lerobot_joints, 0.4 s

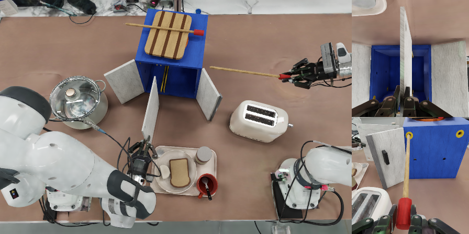R joints -2 -22 -16 -156 54 111 -129, 375 -443 260, 12 81 -58, 99 -15 0, 22. L joints -63 18 -44 -153 86 90 14, 142 151 150, 95 -19 -23, 19 98 -1, 6. Camera -89 23 1036, 35 0 -94, -1 -100 0
{"right_j1.pos": -2.1, "right_j2.pos": -21.9, "right_j3.pos": -16.5, "right_j4.pos": -155.5, "right_j5.pos": 54.4, "right_j6.pos": 110.9, "right_j7.pos": -129.3, "right_grip.pos": 26, "left_j1.pos": -63.0, "left_j2.pos": 17.8, "left_j3.pos": -44.2, "left_j4.pos": -152.8, "left_j5.pos": 86.0, "left_j6.pos": 89.9, "left_j7.pos": 13.6, "left_grip.pos": 8}

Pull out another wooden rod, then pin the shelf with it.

{"right_j1.pos": -2.1, "right_j2.pos": -21.9, "right_j3.pos": -16.5, "right_j4.pos": -155.5, "right_j5.pos": 54.4, "right_j6.pos": 110.8, "right_j7.pos": -129.4, "right_grip.pos": 0, "left_j1.pos": -65.8, "left_j2.pos": 23.3, "left_j3.pos": -43.0, "left_j4.pos": -151.8, "left_j5.pos": 86.8, "left_j6.pos": 85.5, "left_j7.pos": 10.2, "left_grip.pos": 0}
